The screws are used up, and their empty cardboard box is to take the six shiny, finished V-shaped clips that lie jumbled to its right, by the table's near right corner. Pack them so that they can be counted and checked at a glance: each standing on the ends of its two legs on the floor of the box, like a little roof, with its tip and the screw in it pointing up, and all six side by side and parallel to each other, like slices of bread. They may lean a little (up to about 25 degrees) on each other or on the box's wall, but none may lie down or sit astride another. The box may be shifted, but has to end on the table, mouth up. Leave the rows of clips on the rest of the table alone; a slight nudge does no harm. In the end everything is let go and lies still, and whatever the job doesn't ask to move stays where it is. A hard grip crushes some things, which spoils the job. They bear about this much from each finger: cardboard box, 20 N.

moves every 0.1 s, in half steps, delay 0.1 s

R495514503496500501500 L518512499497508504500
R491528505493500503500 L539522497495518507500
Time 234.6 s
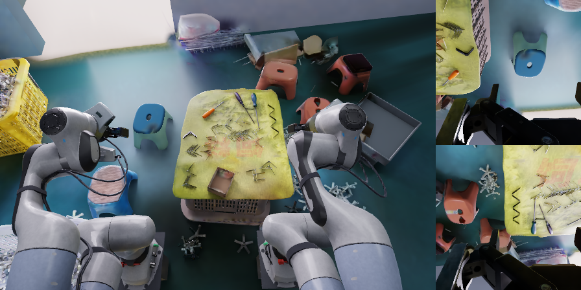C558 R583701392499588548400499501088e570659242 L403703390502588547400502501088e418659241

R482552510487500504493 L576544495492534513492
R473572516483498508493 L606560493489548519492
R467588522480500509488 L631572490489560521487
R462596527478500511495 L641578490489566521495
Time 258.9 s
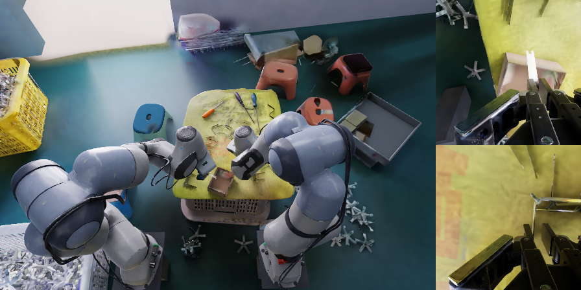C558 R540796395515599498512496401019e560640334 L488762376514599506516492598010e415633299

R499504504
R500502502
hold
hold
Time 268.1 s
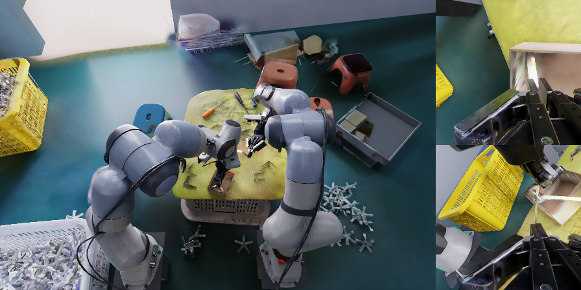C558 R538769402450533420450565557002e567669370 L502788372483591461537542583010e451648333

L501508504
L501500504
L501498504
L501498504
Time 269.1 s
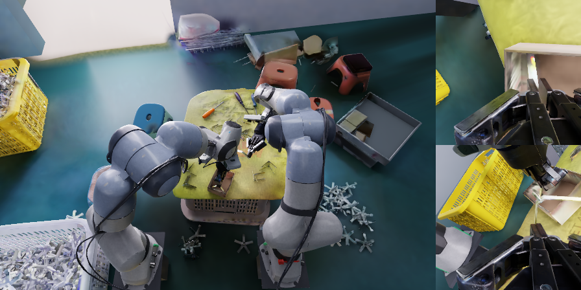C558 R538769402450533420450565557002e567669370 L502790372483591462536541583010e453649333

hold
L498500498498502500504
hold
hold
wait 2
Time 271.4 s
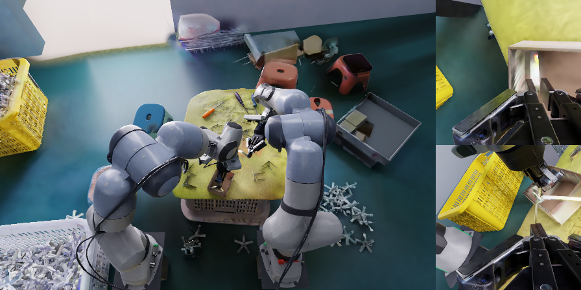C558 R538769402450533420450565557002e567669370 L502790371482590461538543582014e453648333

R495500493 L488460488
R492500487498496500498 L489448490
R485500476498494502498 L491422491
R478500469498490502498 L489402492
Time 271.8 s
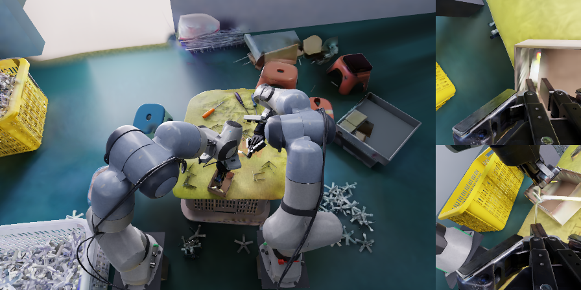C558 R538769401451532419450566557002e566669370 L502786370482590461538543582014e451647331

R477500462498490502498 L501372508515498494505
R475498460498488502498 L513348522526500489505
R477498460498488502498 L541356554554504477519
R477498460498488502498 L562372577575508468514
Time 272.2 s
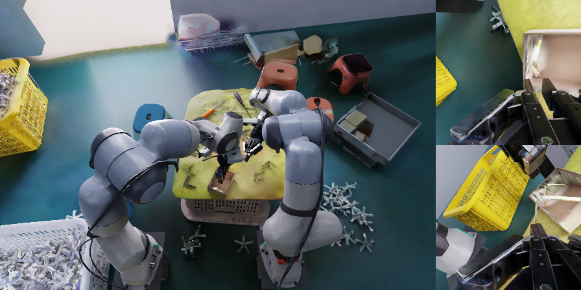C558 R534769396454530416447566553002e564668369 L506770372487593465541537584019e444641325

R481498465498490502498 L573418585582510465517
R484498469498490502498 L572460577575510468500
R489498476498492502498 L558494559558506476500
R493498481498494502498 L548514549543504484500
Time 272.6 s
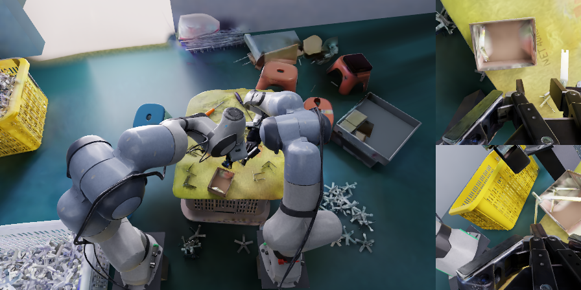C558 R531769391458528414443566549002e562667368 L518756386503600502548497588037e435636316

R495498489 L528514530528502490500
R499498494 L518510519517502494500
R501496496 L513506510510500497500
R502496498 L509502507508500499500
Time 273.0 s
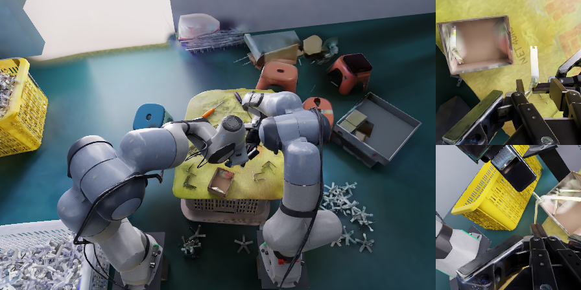C558 R530770390459527413442566548002e562667368 L521758390509599513549484586037e435636316

L509502507508500499500
L509502507508500499500
L508504503
L504506501
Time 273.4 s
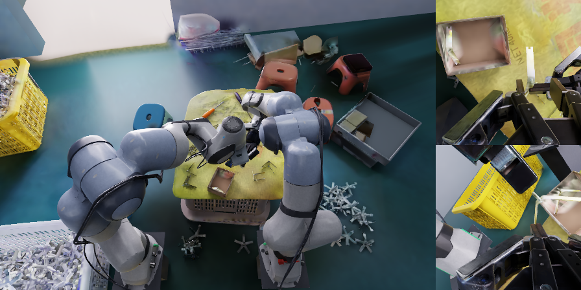C558 R530769389460527413442566547002e561667368 L522757391509598516549482585037e435636316

L500504500
hold
L497500504
L497498504
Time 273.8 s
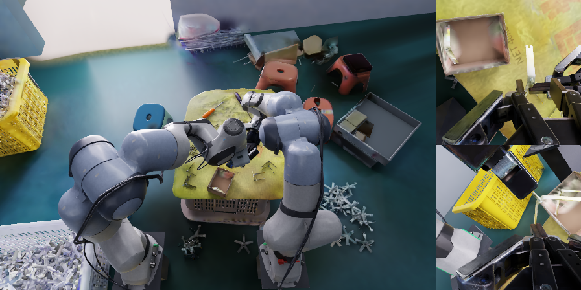C558 R530769389460527413442566547002e562666368 L523758390509598517549481585037e436636316

hold
hold
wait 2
L504510503499504504500
L507520507501508506500
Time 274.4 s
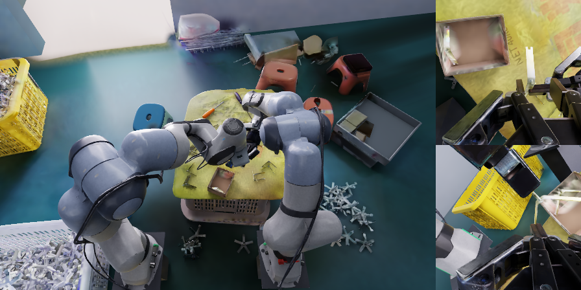C558 R530769389460527413442566547002e562666368 L522758391509598517549481585037e436637316

L509530507499508506500
L511538510499506504500
L512534512
L512530514
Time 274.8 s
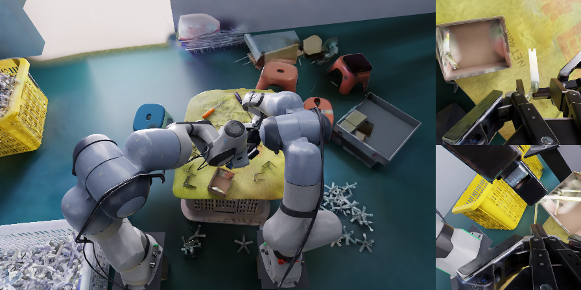C558 R530769389460527413442566547002e562666368 L522762391508598517551482584037e438637318

L510518514
L509508511
L507502511
L507498509
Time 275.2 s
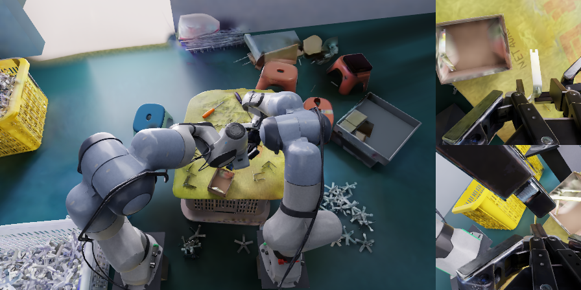C558 R530769389460527413442566547002e562666368 L523765391507598517551482584037e440638319

L505498509500502502486
L505498509500502502486
L503500508500502502486
L501502506
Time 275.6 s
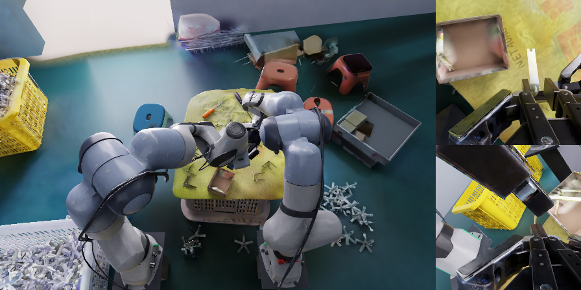C558 R530769389460527413442566547002e562666368 L524765392508598517552481584023e440638320

L499502504
L498502502
L496500499
L496498499
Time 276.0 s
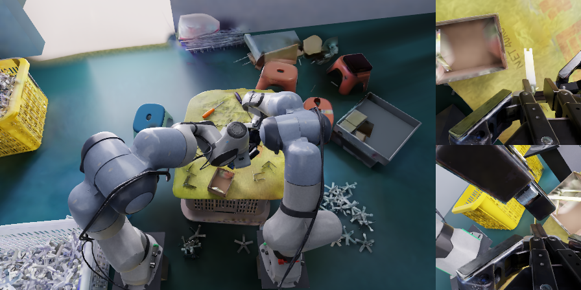C558 R530769389460527413442566547002e562666368 L524765392507598517552482583022e441639320

L496498499
L496498499
L496498499500500500486
L498498500500500500486
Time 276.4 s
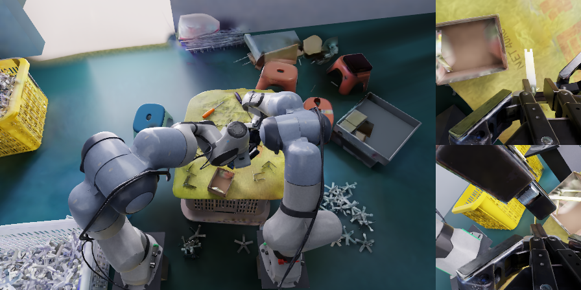C558 R530769389460527413442566547002e562666368 L524765392507598517552482583022e441639320

L498498498500500500486
L502496500
L502496500
L502496500
L502496500
L502496500
L502496500
L502496500
R498500498500500500517 L502496500
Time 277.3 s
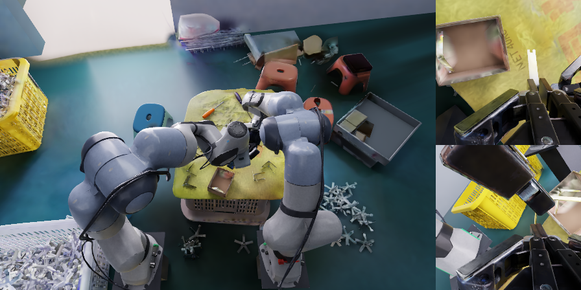C558 R530769389460527413442566548002e562666368 L524765392506598516553483583010e441639320

R498500498500500500517 L502496500
R498500498500500500517 L502496500
R500500500500500500505
L497502493
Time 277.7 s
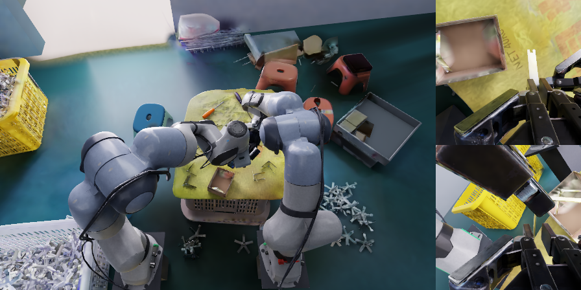C558 R530769389460527413442566547019e562666368 L524765393507598517552482583010e441639320

L497502493
L495502495
L495502495
L495502495
L495502495
L494502497
R511494520502500498500 L488502486496502501490
R521488539 L479504475494504501490
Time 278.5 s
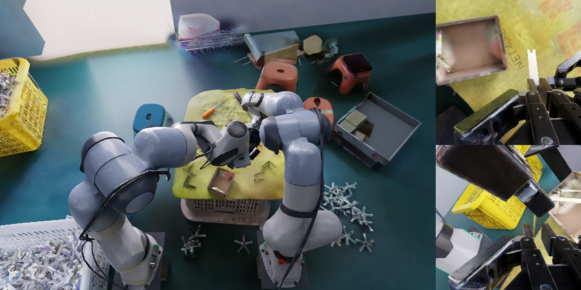C558 R530769389460527413442566547019e562666368 L524765392507598517553482583010e441639320

R552502544527502478500 L463508460480516509490
R581514544548504460500 L450508451466528515490
R599528528571510443500 L445508446451538519490
R602526504584512435500 L447506448443544518490
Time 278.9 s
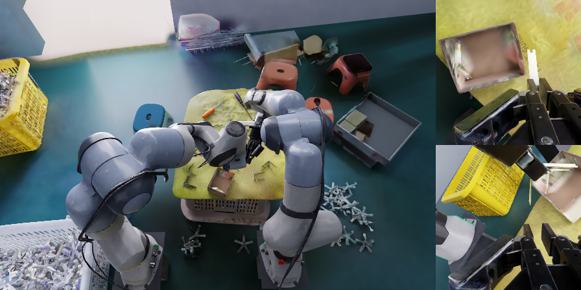C558 R538773396463544418451566557019e563662364 L517767387501600508561493579010e439638320

R600524480590516434494 L456504451439546516490
R596522465592518436494 L464508453436546513490
R579536457580518449493 L478522458438542507490
R565550457568516461500 L491536464441536504490
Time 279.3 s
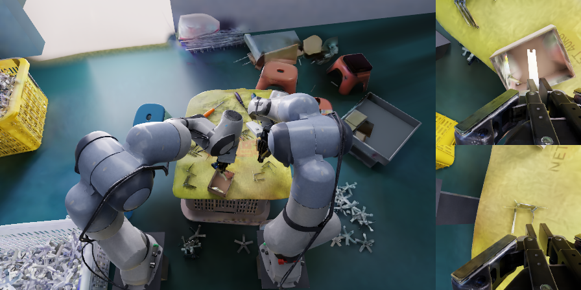C558 R555779400482585450477546586013e563645345 L505766380488598482577520560010e439639322

R537556465544510478500 L509550477458522500490
R521558477524506489500 L524556485470510498490
R509540491509502493500 L534544491480504495490
R505522505505502497500 L534526491484500496490
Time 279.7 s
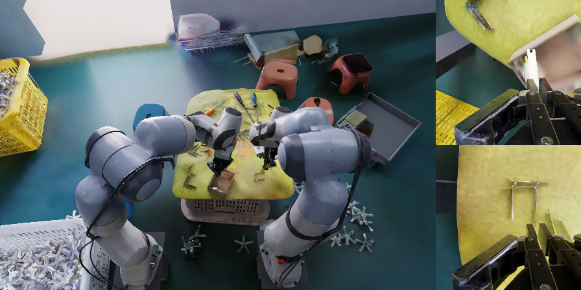C558 R561787394491595472486527595011e566638331 L500772377482593468583532546010e442642328

R503510510 L533512493489498494490
R503506510 L533506495489498494490
R501504510 L531504494489498494490
R501504510 L529506494489498494490
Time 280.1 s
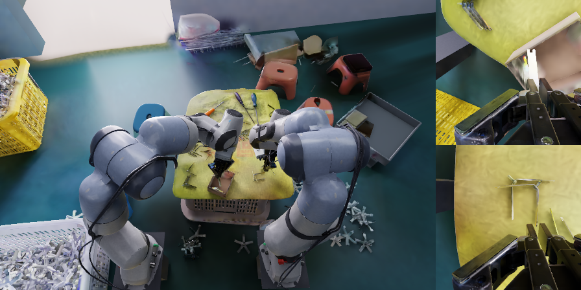C558 R561789394491596472486526596011e566638332 L501773377482593467584532544010e444643329

R501504508 L525508495490498497490
R501504506 L516510498494498497490
R501504504 L510508499
R501502504 L504504499
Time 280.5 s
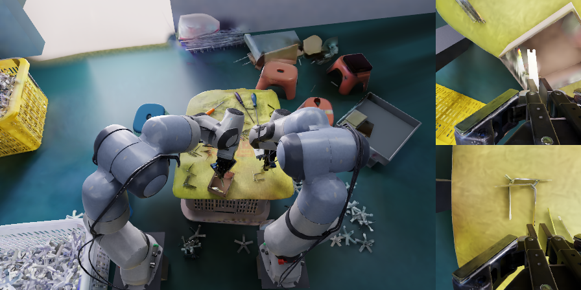C558 R562789395492596473487526596011e565639332 L504774376484592463584532544010e445644331

R499500504
R499500504 L498494500
L496494499
L496494497
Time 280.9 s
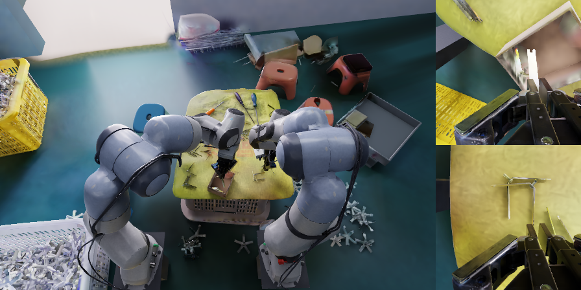C558 R562789395492596473487526596011e565639333 L505775376484591463584532544010e446645332

L496496497
L496496497
L496496497
L496496497
L496496497
R506494503501514494500 L496496497
R513490506502530486500 L494496497
R526484514507558477500 L494496497
R538478519511578467500 L494498497
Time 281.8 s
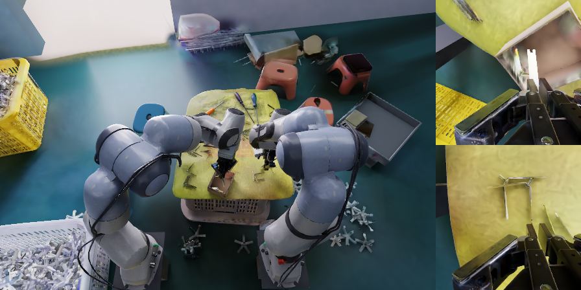C558 R562789396493596474498526597011e565639333 L505774377484592463584532544010e446645331

R546478521517596464500 L494500497
R548478519521606463500
R543486512523600469500
R538492505522592475500
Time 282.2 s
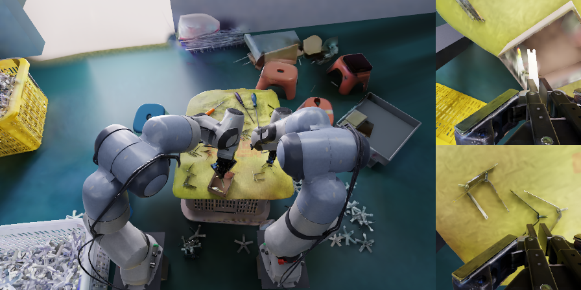C558 R569788401501598482549515586011e566639332 L504774376484592463584532544010e446644331

R529496498521572483500
R523496495518556486500
R512492490511534491500
R504490488508516497500
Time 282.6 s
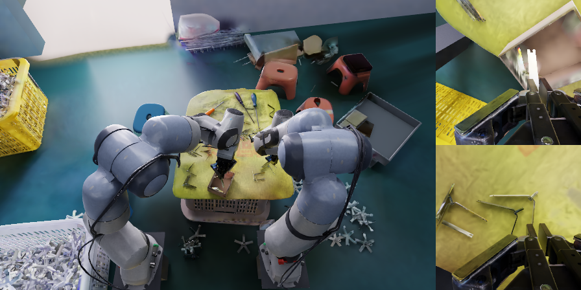C558 R574789403507599489579501561011e566638332 L504774376484591463584532544010e445644331

R500488488506506499500
R500488488
R500488486
R498488486
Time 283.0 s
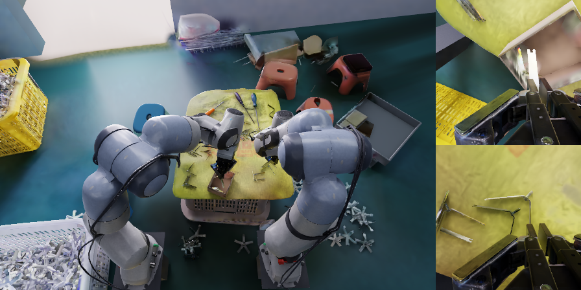C558 R575789404507599490583499556011e566638331 L504774376484591463584532544010e445644331

R498488486
R497490490
R499492494
hold
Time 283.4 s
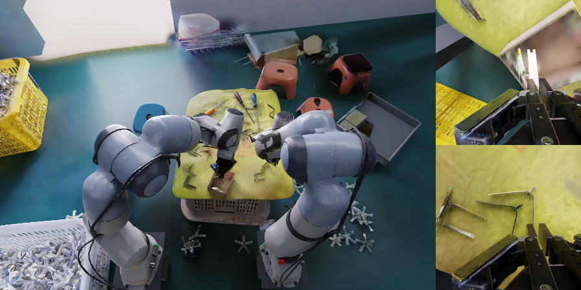C558 R574788402507599492582499557011e567637329 L504774376484591463584532544010e445644331

hold
R501504504
R501506504
R501506504
R501506504
R501506504
R501506504
R501506504
R501506504
R501504504
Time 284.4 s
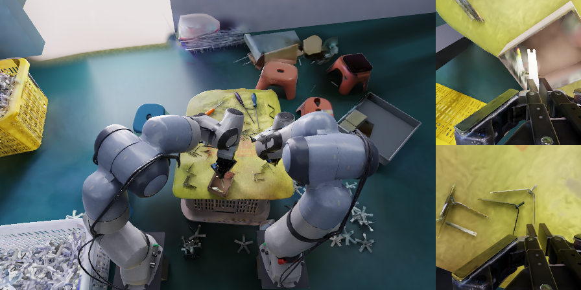C558 R574787401507599492582499557011e568637327 L504774376484592463584532544010e445644331

R501502504
R501500506
R499498504
hold
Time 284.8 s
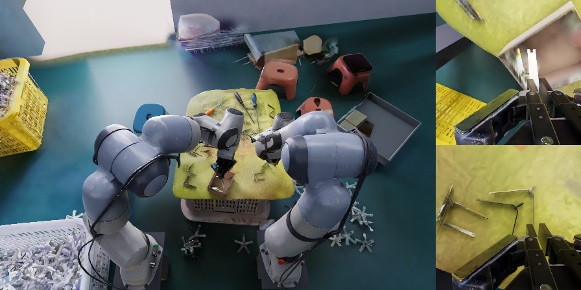C558 R575788402507599492582498557011e568637328 L504774376484592463584532544010e446644331

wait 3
R498502500 L500506500498500502490
R498504500 L500510500
R498508502 L502520500
R499510504 L502532500
R499508504 L504542503
R497506504 L506550503
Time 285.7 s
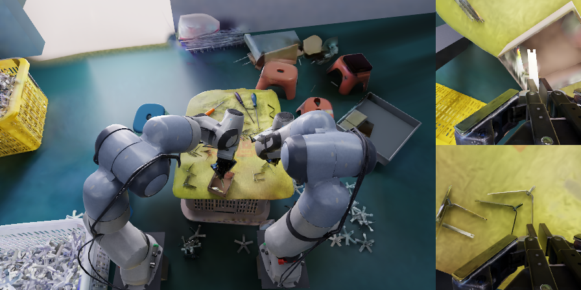C558 R575788402508599492582498557011e567637329 L504775376484592463584532544010e446645332

R497504504 L504552501497498504490
R497502504 L504550501499494506490
R497502504 L504542501504464517490
R498502502 L506536501510436528490
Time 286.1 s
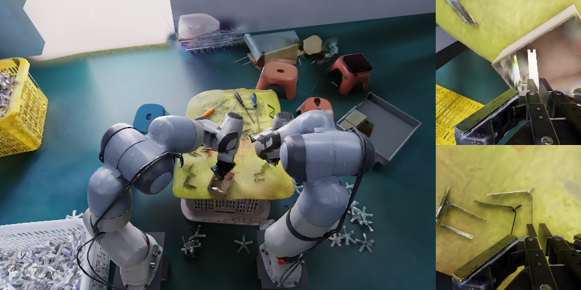C558 R575789402508599492582498557011e567638330 L504781376484591462582534546010e448647334

R498506502 L508530501513418534490
R498512500 L508526501515414536490
R498514498 L508524497512432528490
R500516498 L509524495507450521490
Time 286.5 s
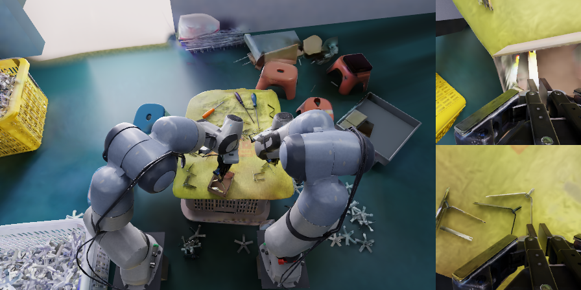C558 R575789403508599492582498557011e567638330 L504785377483591463554540574010e450648335

R500516498 L509524493503470510490
R500516498 L507524491501482506490
R501514496 L505524491500490502490
R501514496 L504524486500492502490
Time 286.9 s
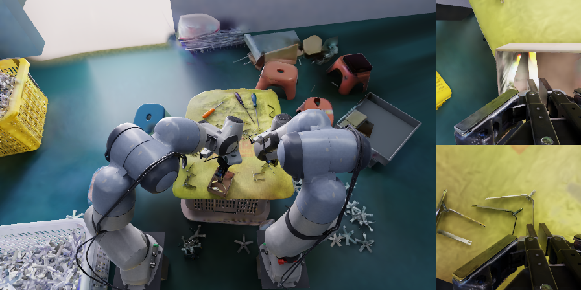C558 R575792402508599492582498557011e566639332 L504787377482591463540541582010e451649336

R501512494 L504522486498494502490
R501510494 L504520486498494502490
R501506494 L508516489498494500490
R501504494 L508512489500494500490
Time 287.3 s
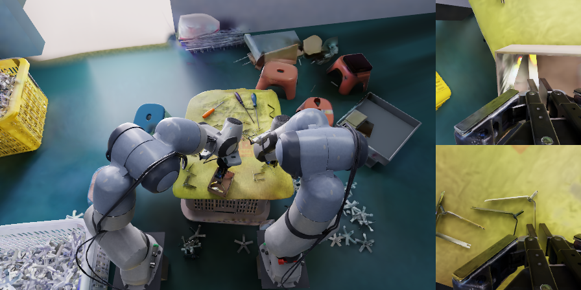C558 R575793402509599492583498556011e565639334 L503788376482591463539541582010e451649336

R501500494 L509510491
R501500496 L507510491
R501500496 L507508491
R503500496 L507508491498494502490
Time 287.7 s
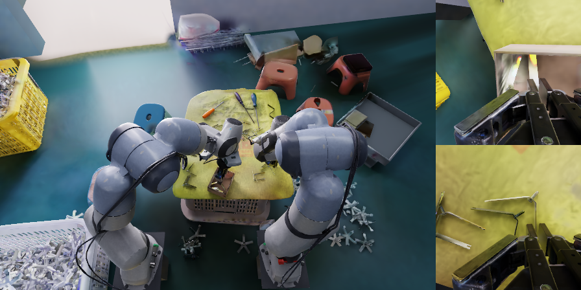C558 R575794402508599492583498556011e565639334 L503789376483591463539541582010e452649336

R503500494 L507508493
R501500494 L505506495
R499500496 L502504498
R499498496
